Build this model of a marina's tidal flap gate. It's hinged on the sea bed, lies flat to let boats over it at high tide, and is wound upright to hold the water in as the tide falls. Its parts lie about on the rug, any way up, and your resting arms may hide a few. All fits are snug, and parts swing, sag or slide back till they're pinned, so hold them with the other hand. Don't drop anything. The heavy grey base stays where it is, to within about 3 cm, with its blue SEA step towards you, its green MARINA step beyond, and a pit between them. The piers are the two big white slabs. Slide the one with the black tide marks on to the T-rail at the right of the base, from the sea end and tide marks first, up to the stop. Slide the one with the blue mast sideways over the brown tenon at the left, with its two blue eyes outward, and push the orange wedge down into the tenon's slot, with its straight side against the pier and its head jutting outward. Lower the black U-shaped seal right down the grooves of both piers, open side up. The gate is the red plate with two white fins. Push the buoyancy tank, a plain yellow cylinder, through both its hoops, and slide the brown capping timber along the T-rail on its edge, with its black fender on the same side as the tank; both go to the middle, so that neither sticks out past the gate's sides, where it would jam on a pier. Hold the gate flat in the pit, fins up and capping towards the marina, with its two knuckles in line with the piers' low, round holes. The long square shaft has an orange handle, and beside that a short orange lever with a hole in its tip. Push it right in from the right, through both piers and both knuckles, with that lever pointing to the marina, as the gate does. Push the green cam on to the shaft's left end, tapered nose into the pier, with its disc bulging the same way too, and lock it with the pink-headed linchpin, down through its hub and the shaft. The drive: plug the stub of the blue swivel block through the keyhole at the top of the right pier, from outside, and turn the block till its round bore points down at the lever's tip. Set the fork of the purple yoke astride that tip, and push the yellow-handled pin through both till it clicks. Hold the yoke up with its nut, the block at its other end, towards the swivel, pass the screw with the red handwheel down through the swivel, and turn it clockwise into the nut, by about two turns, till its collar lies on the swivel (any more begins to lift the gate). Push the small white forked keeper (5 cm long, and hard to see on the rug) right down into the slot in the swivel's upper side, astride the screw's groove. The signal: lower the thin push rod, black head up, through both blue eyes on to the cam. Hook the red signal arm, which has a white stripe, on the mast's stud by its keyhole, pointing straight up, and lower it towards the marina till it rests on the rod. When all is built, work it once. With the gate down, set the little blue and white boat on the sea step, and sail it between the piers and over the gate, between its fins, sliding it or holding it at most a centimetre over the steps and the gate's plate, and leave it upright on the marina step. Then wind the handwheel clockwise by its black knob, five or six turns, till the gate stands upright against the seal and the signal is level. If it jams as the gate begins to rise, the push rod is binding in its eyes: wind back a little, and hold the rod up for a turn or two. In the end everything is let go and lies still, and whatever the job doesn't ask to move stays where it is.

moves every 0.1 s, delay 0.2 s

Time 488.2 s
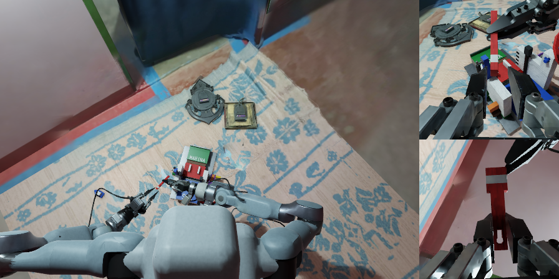C570 R444812315405510528480408467014e596769267 L438815305562538568571510430022e354704239

L503503507
L504503507
L502502506
L502502506
L502503507
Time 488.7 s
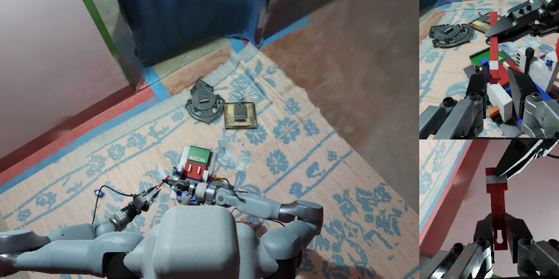C570 R444812315405510528480408467014e596769267 L440817307562538568571510430022e354707239

L501502505
L499500503
L498500502500500501478
L499500502500500501478
L500499501500500500488
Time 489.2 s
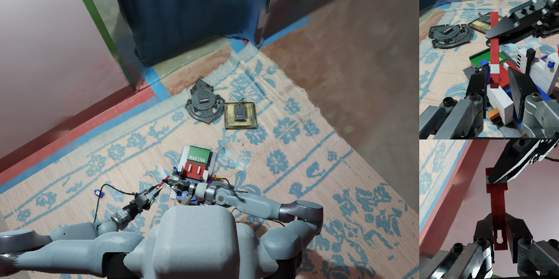C570 R444812315405510528480408467014e596769267 L441818309562539568571510430012e354709240

L500499500500500500492
L500499500500500500492
L501499500500500500492
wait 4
R500500500500500500514
R500500500500500500512
R500500500500500500510
hold
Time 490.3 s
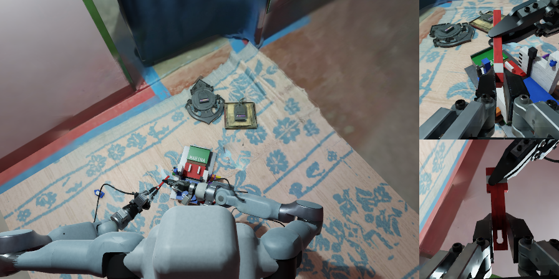C570 R445812315405510528481408467023e596769267 L441817309562539568571510430008e354708240

hold
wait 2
R504499499
R508499497
R517498494
R522497491
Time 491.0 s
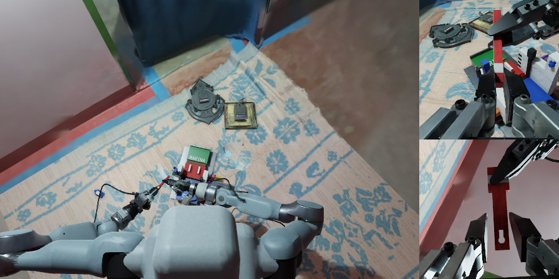C570 R446812315405510528480408467025e598768266 L441817309562539568571510430008e354708240

R527497491
R527496491
R530497499 L499500500502502502492
R532498506 L499500500503503504492
R533499515 L497502500504504507492
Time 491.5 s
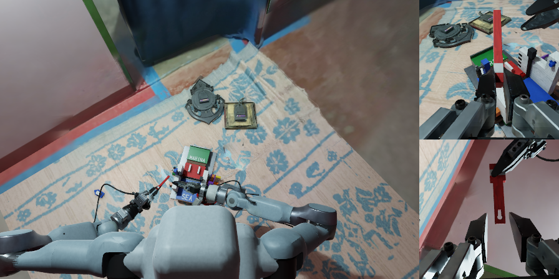C570 R462811313405510528481408467025e607760262 L441817309563539567569513429008e354708239

R531500520 L498501499506505509492
R525501519 L498500499505504508492
R525502519 L500500498505505509492
R528501520 L500500498507507511492
R524502518 L500499499505505508492
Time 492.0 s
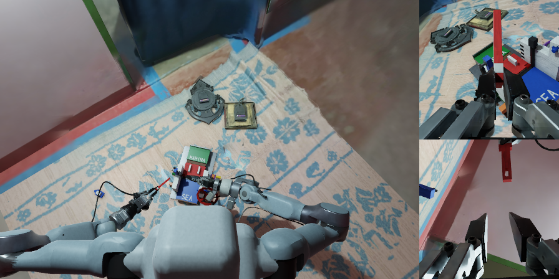C570 R474810320404509528481408467025e613754262 L440819308562543565560528425008e354706239

R517502513 L499500499505506509492
R513501509 L499500498508508512492
R509501507 L498500499509508513492
R504500503 L499500498508508513492
L499499497508508514492
